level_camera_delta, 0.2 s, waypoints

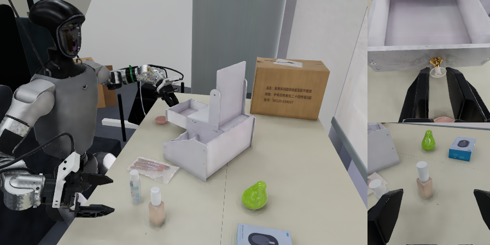R -162 423 446, 91 31 26, 25 7 -97, 80. L -32 476 1008, 50 54 -68, -75 -11 -65, 18. Camera 566, 0 48 88, 100 0 0

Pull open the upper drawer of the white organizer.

L494500509497497501489
